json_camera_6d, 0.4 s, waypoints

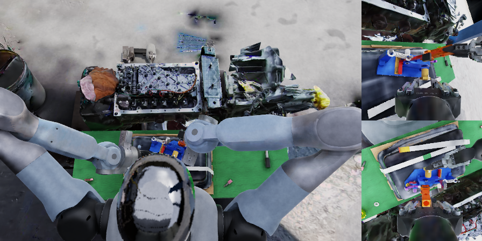R 19 72 1077, -14 8 99, -92 -38 -10, 22. L -35 151 1109, 72 12 68, 69 -2 -72, 30. Camera 1726, 1 -38 -92
{"right": {"position": [0.019, 0.072, 1.077], "rotation": [-0.363, 0.923, -0.127, -0.921, -0.376, -0.100], "gripper": 0.022}, "left": {"position": [-0.035, 0.151, 1.109], "rotation": [0.071, -0.993, 0.098, 0.690, -0.022, -0.724], "gripper": 0.030}}

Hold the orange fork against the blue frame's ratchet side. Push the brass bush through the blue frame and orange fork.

{"right": {"position": [0.020, 0.072, 1.077], "rotation": [-0.362, 0.923, -0.127, -0.922, -0.375, -0.099], "gripper": 0.000}, "left": {"position": [-0.027, 0.150, 1.119], "rotation": [0.037, -0.992, 0.122, 0.681, -0.064, -0.730], "gripper": 0.000}}
